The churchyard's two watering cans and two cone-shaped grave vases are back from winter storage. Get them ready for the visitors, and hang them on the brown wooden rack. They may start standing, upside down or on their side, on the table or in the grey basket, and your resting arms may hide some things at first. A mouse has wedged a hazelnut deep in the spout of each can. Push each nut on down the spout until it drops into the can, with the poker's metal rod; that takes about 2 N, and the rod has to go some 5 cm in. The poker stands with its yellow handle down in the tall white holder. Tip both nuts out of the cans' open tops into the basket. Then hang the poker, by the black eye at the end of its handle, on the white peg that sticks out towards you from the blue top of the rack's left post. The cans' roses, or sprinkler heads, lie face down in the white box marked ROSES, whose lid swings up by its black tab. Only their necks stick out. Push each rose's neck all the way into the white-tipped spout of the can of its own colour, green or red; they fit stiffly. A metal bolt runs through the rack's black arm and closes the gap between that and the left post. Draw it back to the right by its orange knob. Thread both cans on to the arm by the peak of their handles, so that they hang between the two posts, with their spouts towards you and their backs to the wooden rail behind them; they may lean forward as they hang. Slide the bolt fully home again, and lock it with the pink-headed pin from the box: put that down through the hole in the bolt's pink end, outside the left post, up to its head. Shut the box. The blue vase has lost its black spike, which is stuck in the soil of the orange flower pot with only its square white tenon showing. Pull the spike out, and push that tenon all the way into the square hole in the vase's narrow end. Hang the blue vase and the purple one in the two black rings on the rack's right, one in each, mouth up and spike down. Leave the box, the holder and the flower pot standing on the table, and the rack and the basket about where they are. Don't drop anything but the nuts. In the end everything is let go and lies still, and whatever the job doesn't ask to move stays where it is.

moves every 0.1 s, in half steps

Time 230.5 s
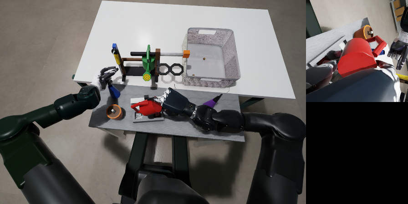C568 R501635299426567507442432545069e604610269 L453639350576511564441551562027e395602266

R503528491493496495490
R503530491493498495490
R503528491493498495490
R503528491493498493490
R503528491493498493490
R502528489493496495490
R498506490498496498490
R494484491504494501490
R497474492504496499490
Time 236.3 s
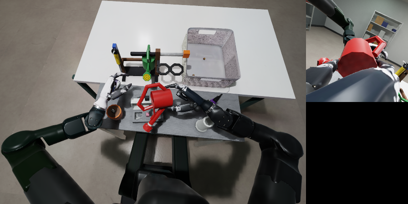C568 R513620302401501486486461591069e614629256 L474625324595500530471469591033e391617256

R511486502475502533490 L526496459528516512500
R511486502475502533490 L528492461530516511500
R511486502475502534490 L528488463530516511500
R512486502475504534490 L528490463529518514500
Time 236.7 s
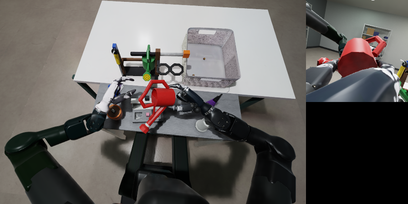C568 R515620303402481490494478597069e613636253 L480622316598503519485447584033e392619255

R512486502475504534490 L530490461531518513500e503520491
R512486502475504533490 L530486461531518513500e505522491
R512482500475502534490 L528484463530516509500
R512480500475502534490 L526486463530516511500
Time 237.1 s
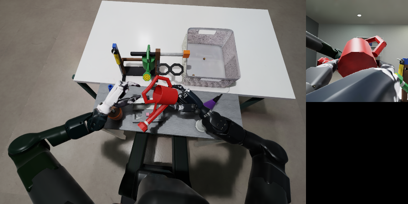C568 R517621304408462499499498600069e612642250 L486620308599510508501429571033e392621255

R512482502475504534490 L528484463530516511500
R512484502475504533490 L530482463533518513500
R514484502475504533490 L532478462534518513500
R515482504481504530490 L531478465532518511500
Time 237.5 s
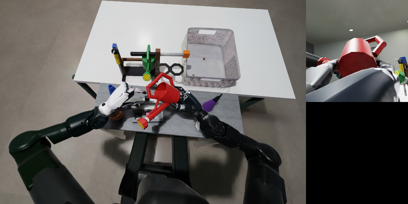C568 R518621304416447510500518598069e610647247 L491617300598518500516416552033e393620257

R513482504484506527490 L529478465530516511500
R511482502491504520490 L519484479519510507500
R510482500495502517490 L517486483515508506500
R512480502494504515490 L519490481515508506500
